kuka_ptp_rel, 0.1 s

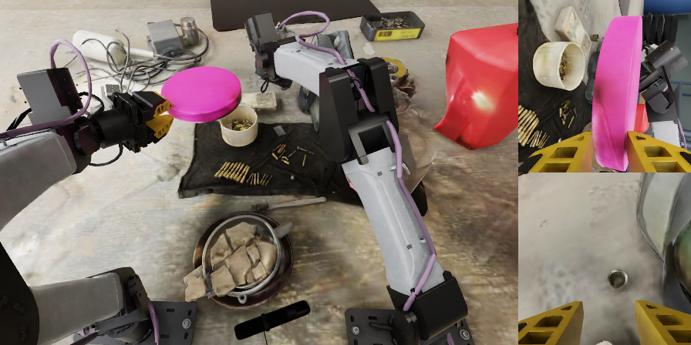R joints 26 149 132 -28 29 38, 623 -18 82, 77 -17 -61, -34 -93 -17, 37. L joints 19 68 36 0 54 -63, 333 203 188, 73 -60 -31, 24 -19 95, 23. Camera -82 3 548, 60 4 -80, 4 -100 -2

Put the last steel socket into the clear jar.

R: PTP_REL {A1 0.03, A2 0.20, A3 -0.26, A4 0.66, A5 0.09, A6 0.07}
R: GRIP(37.5)
L: GRIP(0.0)
